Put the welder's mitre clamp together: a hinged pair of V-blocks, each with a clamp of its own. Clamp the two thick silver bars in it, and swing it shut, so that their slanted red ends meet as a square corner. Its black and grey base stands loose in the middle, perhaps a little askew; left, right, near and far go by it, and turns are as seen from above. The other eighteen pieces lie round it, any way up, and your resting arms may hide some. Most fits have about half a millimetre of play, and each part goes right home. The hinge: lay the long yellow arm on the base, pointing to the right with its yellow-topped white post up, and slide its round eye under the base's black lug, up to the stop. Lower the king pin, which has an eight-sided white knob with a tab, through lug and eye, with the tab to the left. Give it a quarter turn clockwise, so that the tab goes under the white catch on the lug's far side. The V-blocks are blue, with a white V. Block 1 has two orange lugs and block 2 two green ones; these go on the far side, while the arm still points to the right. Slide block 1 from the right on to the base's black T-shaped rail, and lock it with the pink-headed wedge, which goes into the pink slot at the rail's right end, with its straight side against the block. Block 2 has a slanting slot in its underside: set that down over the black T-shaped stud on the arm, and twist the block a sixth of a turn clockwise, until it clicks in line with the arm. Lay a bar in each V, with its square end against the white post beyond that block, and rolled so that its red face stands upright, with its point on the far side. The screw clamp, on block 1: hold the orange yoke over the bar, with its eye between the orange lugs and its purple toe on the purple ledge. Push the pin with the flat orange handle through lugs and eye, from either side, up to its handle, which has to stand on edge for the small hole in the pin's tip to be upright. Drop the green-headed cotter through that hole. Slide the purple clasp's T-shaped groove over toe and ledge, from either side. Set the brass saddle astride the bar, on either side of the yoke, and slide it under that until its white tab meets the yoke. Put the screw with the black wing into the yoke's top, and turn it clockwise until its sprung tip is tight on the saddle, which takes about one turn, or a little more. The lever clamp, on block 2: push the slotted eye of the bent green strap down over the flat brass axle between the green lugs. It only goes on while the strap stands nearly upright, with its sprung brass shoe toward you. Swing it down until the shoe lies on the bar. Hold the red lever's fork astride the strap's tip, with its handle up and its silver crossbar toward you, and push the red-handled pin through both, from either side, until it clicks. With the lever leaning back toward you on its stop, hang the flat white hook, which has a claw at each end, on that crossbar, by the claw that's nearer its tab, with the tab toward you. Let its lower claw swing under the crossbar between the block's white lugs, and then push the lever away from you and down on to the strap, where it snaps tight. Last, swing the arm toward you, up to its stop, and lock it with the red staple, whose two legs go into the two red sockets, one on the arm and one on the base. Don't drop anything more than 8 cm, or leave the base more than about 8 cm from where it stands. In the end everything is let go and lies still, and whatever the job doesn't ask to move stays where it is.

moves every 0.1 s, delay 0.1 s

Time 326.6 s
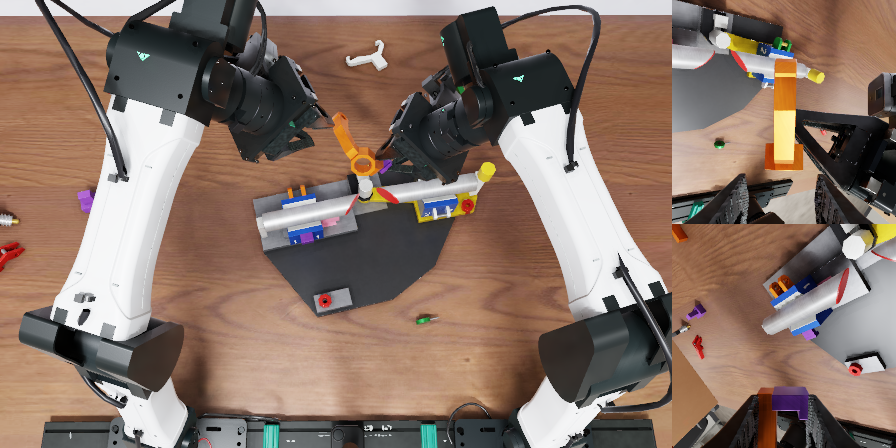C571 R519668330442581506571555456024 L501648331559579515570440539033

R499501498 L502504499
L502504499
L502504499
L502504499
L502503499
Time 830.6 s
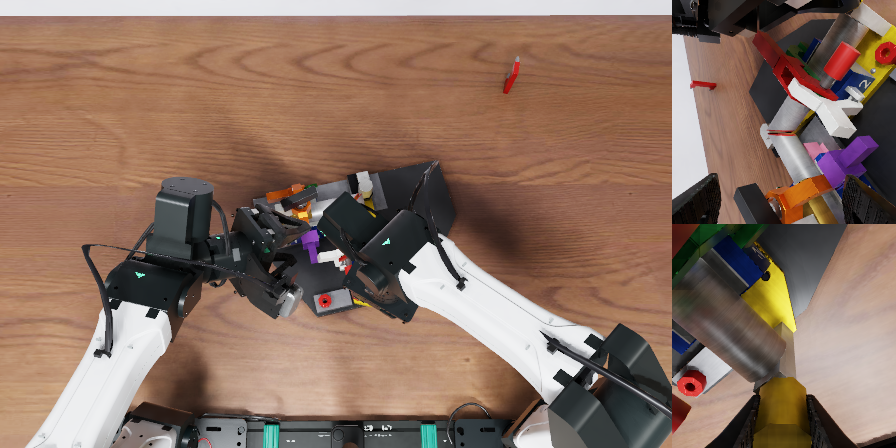C571 R521705292500600500586500448022 L493685308575558532465576445059

R497499500499503501490
R497499500
R496498500499503501490
R494498500500504501490
R494497500500504501490
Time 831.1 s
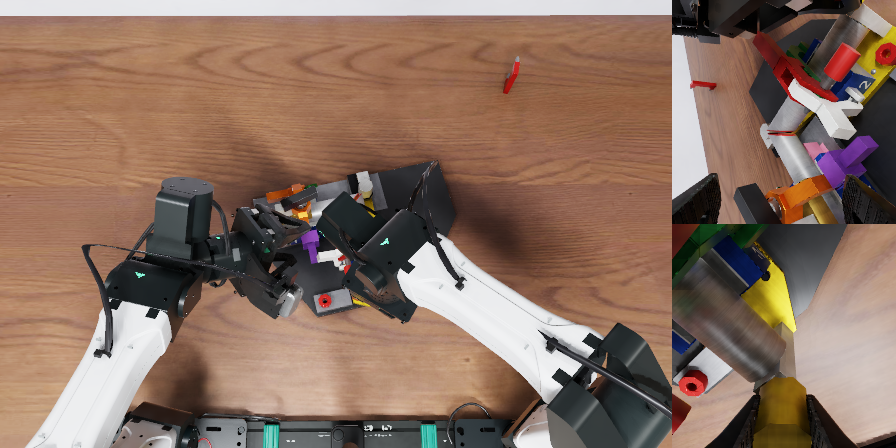C571 R520705292500600500585500447022 L493685308575558532465576445059

R494497500500504501490
R494497500500504501490
R494497501500504501490
R494497501500504501490
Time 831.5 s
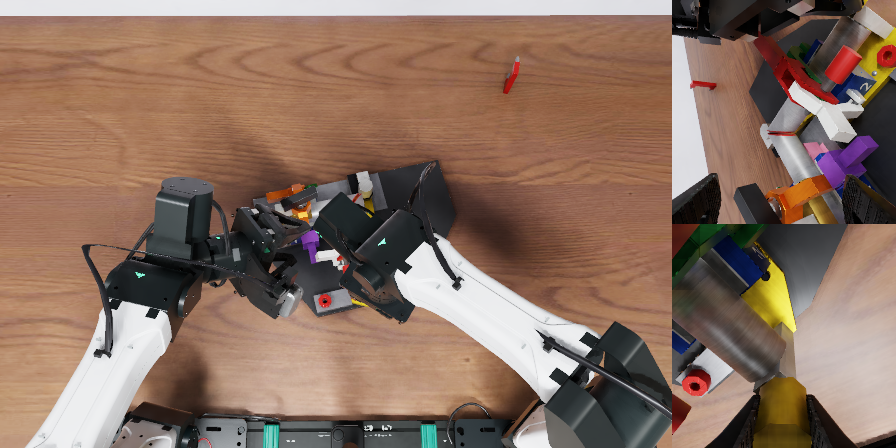C571 R520705292501600500585500447022 L493685308575558532465576445059

R495497500500504502490
R495497500500504502490
R495497500500503502490
R495497500499504502490
R495497500499504502490
R495497500500503502490
R495497500500504502490
R495497500499504502490
R495497500499504502490
R495497500500503502490
R495497500500504502490
R495497500500504502490
R495497500499504502490
R495497500500503502490
R495497500500503502490
R495497500499504502490
R495497500500504502490
R495497500500503502490
R495497500500504502490
R495497500499504502490
R495497500499504502490
R495497500500503502490
R495497500500503502490
R495497500500504502490
R498498500500502502490
R502498500500500502490
R502498500500500502530
R501499500500500502530
R501498500500499501523
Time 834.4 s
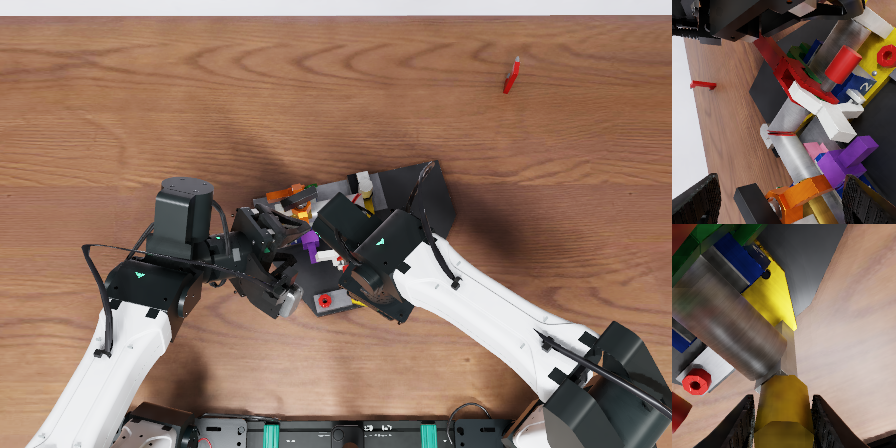C571 R519705292499600499584500446050 L493685308575558532465576445059

R504498501
R505498502
R505498502
R505498502
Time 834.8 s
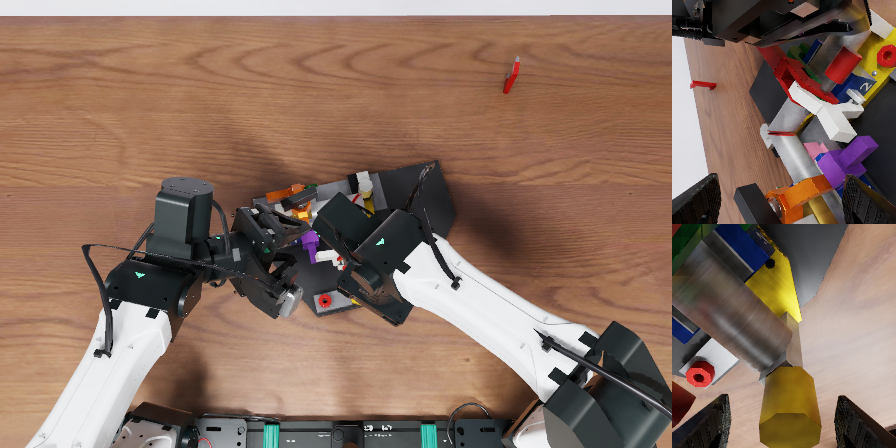C571 R518705291498600498584501446051 L493685308575558532465576445059

R505490502
R505482502
R505469508504498499500
R502457516507498500500
R506457530512495498500
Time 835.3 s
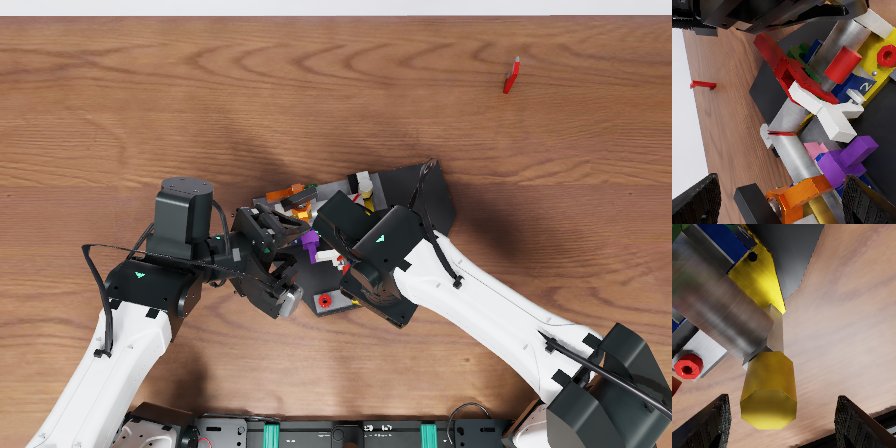C571 R520699290501600495584497446051 L493685308575558532465576445059

R512463541516493495500
R519469547518492491500
R521480550519490490500
R522487553519489490500
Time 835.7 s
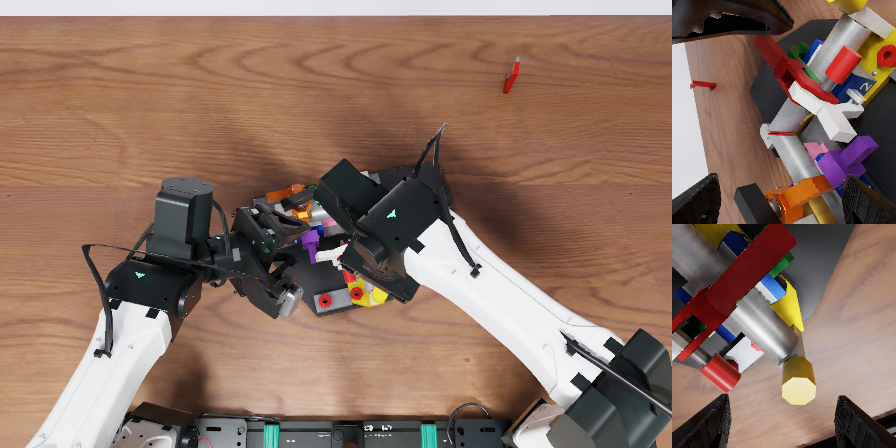C571 R521691301503600507586501448051 L493685308575558532465576445059

R523491554519488489500
R519490542515490490500
R518494541515490491500
R517499545516491493500
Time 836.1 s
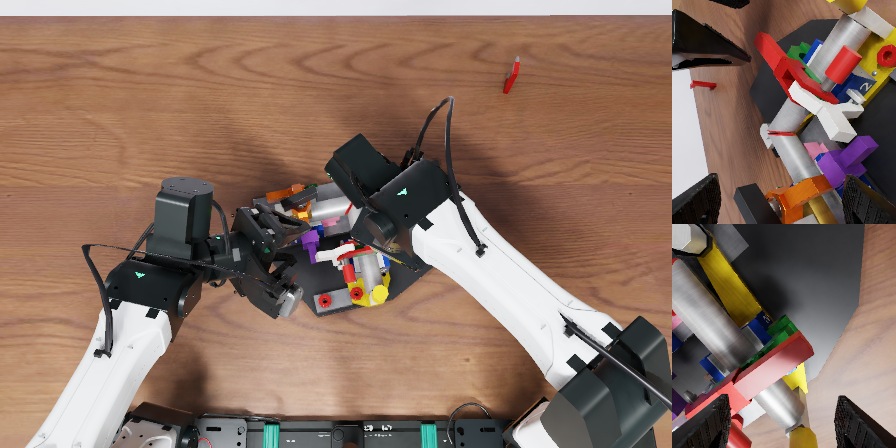C571 R525691313506598520589504455051 L493685308575558532465576445059

R521505548516491493500
R524508531510492490500
R526514527509492489500
R524516532511492491500
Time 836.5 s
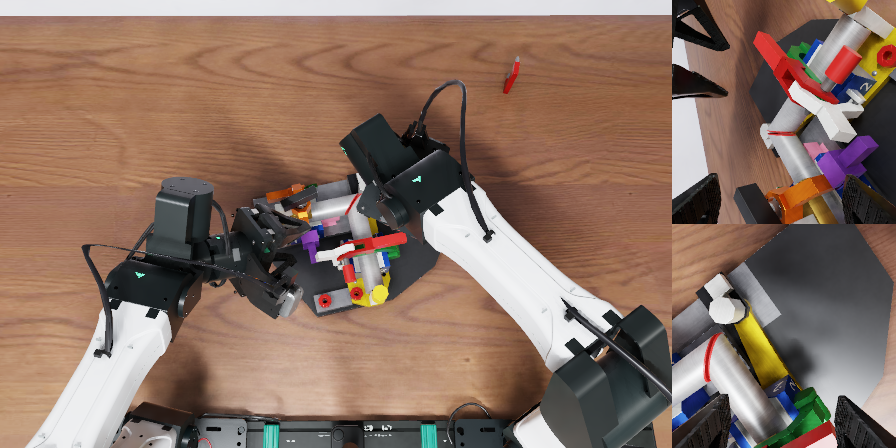C571 R526693325504594534591511460051 L493685308575558532465576445059

R528519537512492491500
R527515525508494490500
R528516522508494489496
R528516527511494491500
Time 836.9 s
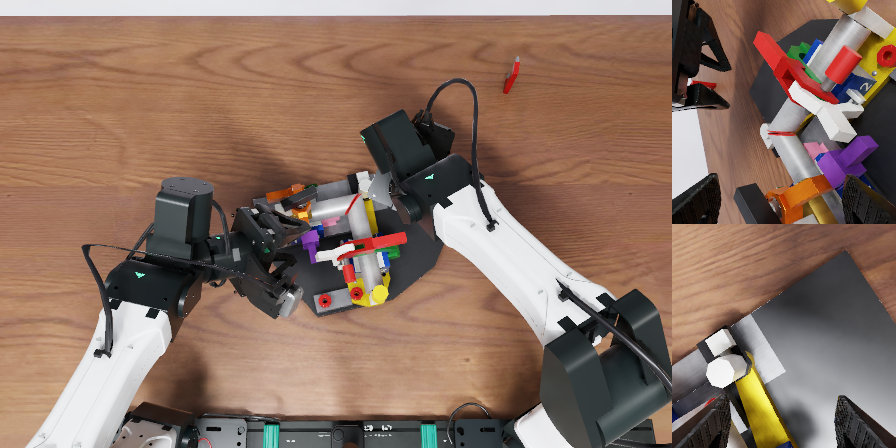C571 R530699336501589546593516466050 L493685308575558532465576445059

R532519532513494490500
R530517521508495489500
R532516518508495488500
R533514524511495489500
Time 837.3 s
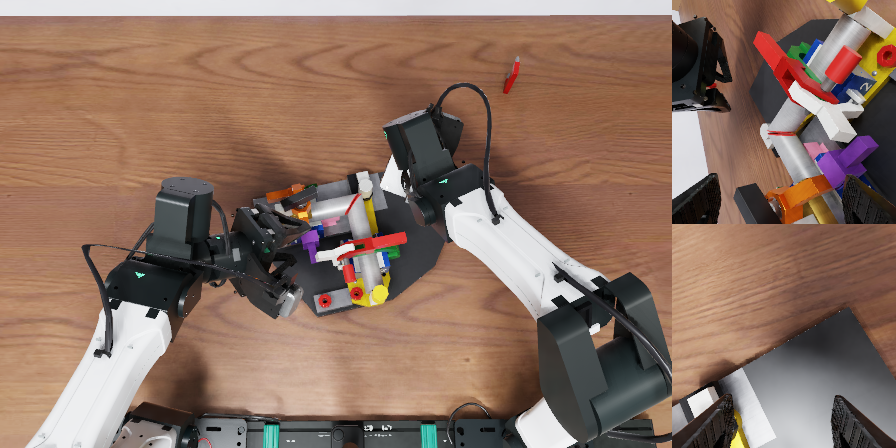C571 R535705346500582557594519472048 L493685308575558532465576445059

R539515528513496489500
R534515517508497489500
R534513515507497488493
R535508520510497488493
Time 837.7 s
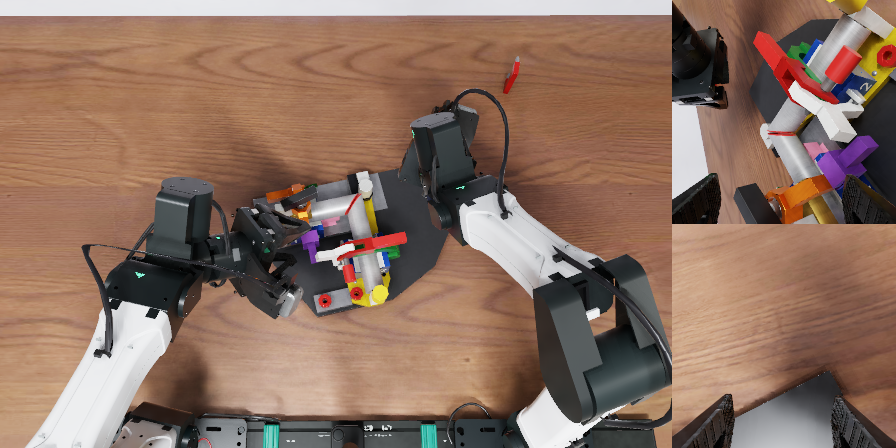C571 R543709355501573568595520477044 L493685308575558532465576445059

R541508525513497488500
R534510514507498489500
R532510512505498488500
R533504518508499488500
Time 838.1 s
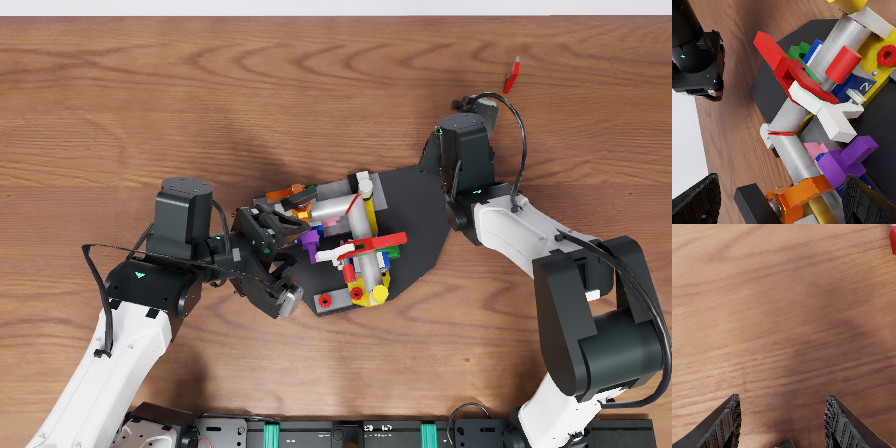C571 R552711363504563578596518480041 L493685308575558532465576445059

R540501524510500487500
R534504514506500488500
R533503515505501488500
R533499520506502488500
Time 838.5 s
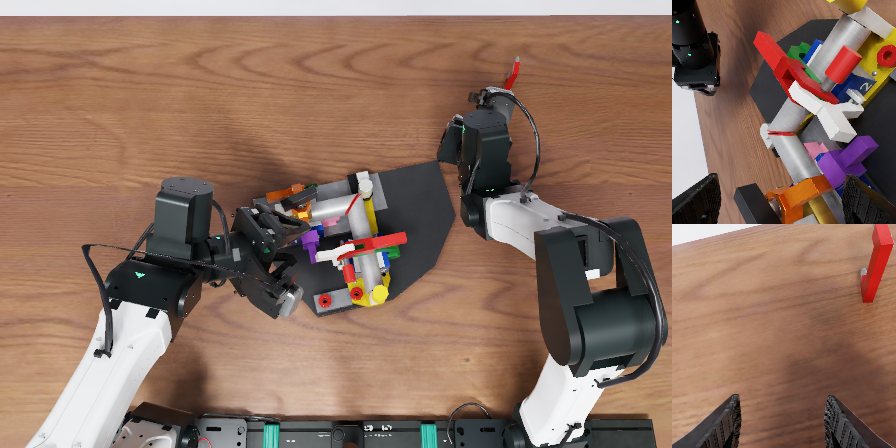C571 R561711371509553584597515481041 L493685308575558532465576445059

R538498525507503488500
R532493523507503489500
R528486524507503490500
R525483524507503491500
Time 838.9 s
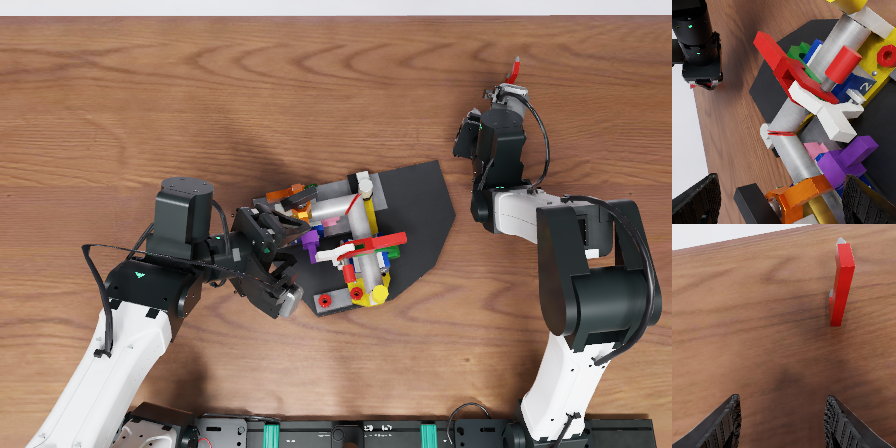C571 R570714376514549586597510479041 L493685308575558532465576445059

R526484524507503491500
R525486520506503492500
R522488517505503492500
R518487514504503493500
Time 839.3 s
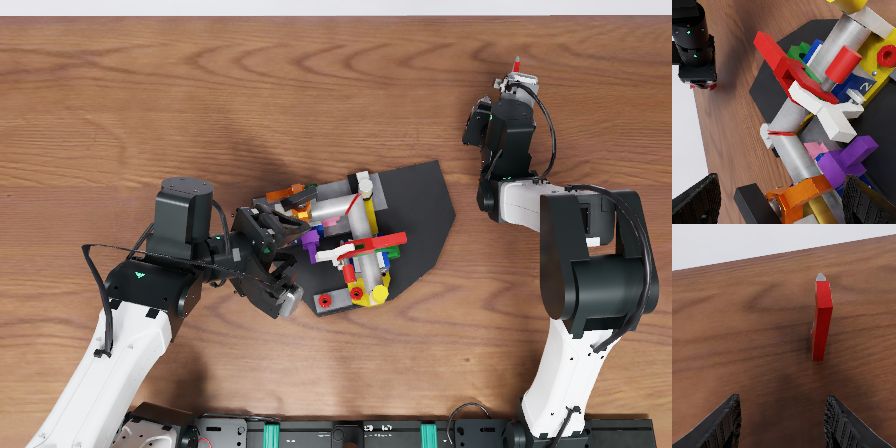C571 R575713381517544588597507477041 L493685308575558532465576445059

R516487513504503493500
R517486512504503494500
R518487512504503494500
R519487512504503494500
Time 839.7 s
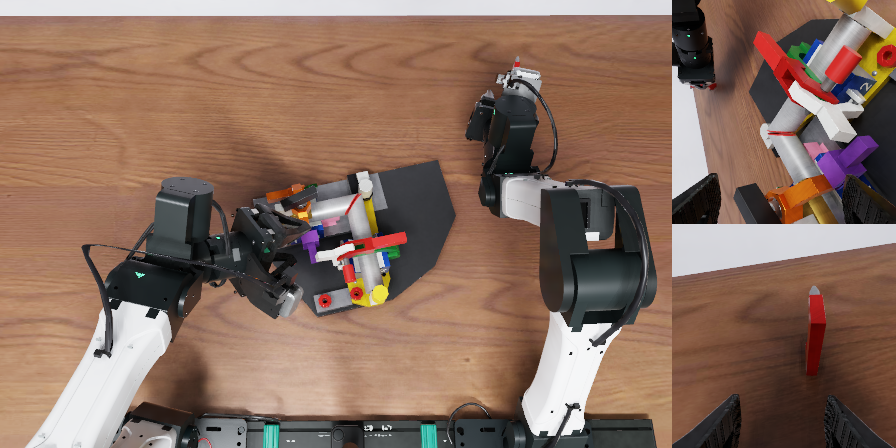C571 R577713383518543588597506477041 L493685308575558532465576445059

R518487512504503493500
R515487510503503494500
R513487508503503494500
R512487507503503495500
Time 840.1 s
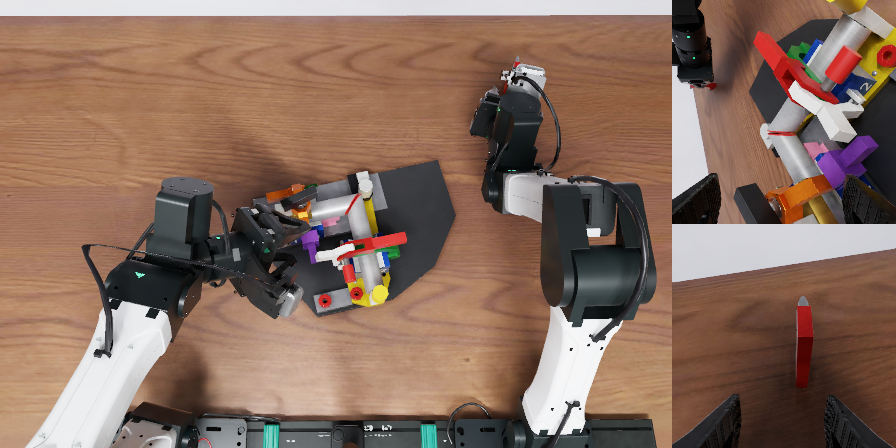C571 R578713385519542589597506476041 L493685308575558532465576445059

R512488506502503495500
R512488506502503495500
R512488506502503495500
R512489505502503495500
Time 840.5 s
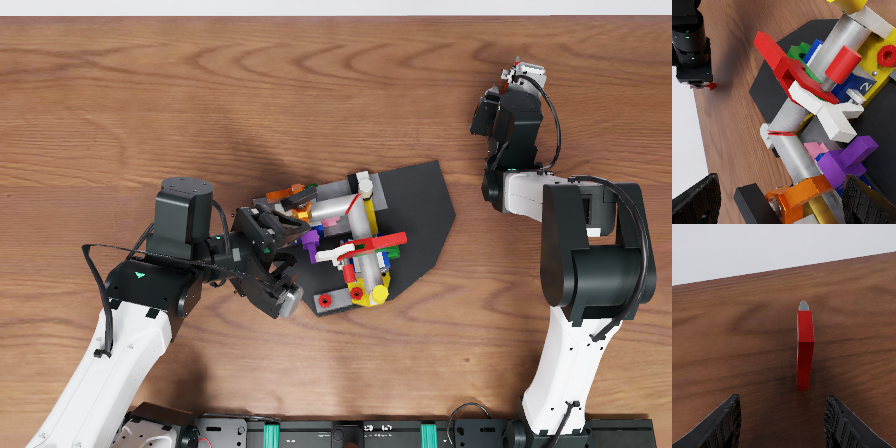C571 R578712385519541589597506476041 L493685308575558532465576445059

R512490505502503495500
R512490505502503495500
R512490505502503495500
R512490505502503495500
R512489505502503495500
R511490504502503495500
R509493502501502496500
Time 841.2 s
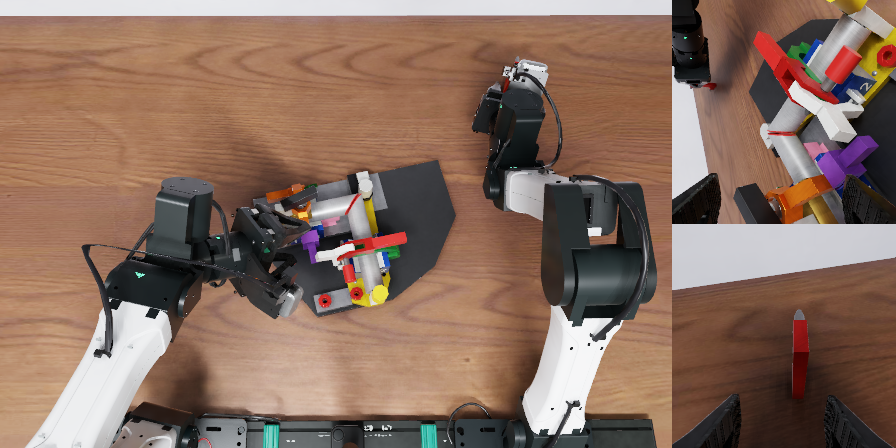C571 R580711386521540589597504476041 L493685308575558532465576445059

R506495501501502497500
R506495501501502498500
R505495501
R505495501
R505495501501501498495
R505495501
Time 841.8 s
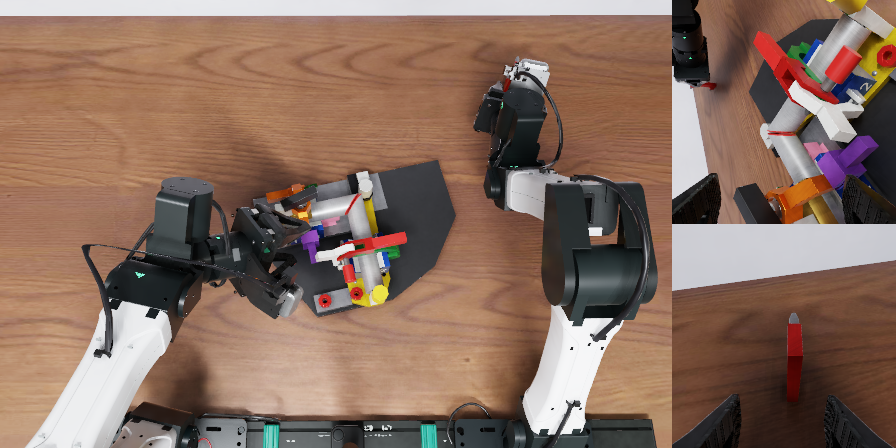C571 R580711386521540589597503475039 L493685308575558532465576445059

R505495501
R505495501
R504495501
R503495501
